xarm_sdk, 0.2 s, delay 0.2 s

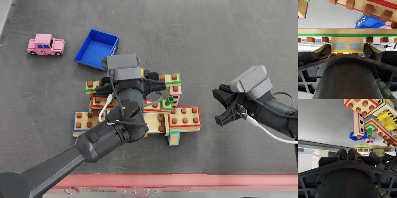R 323 -215 243, 68 48 -56, -58 82 1, 0. L 385 6 225, 83 -1 -56, -4 100 -8, 63. Camera -6 -4 840, 46 -5 -88, -4 -100 3
right.set_servo_cartesian([322.6, -214.8, 243.2, 178.9, 56.2, -145.6])
right.set_gripper_position(0)
left.set_servo_cartesian([385.2, 6.0, 224.7, -171.7, 55.4, -170.8])
left.set_gripper_position(626)

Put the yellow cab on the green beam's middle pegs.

right.set_servo_cartesian([322.5, -214.7, 243.3, 178.8, 56.3, -145.7])
left.set_servo_cartesian([383.4, 1.3, 215.5, -170.6, 55.7, -170.4])
left.set_gripper_position(218)
